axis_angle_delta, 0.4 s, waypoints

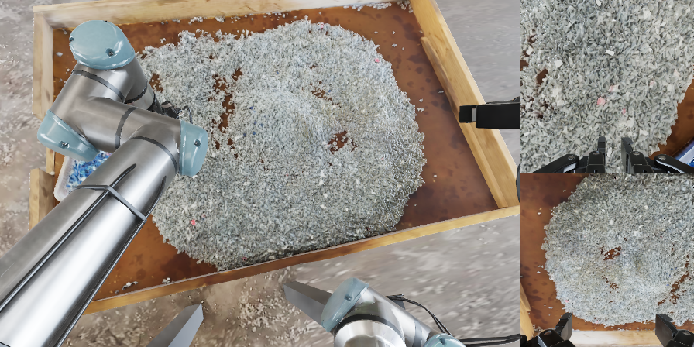R 382 -367 424, 50 0 -87, 0 100 0, 88. L 582 154 93, 1 0 -100, -55 83 0, 20. Camera 252 19 730, 28 -14 -95, -20 -98 9

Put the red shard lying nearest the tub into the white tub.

left position: -1.2 -3.1 -3.4; rotation: 0.00 0.06 -1.00 7.8; gripper: 2.0
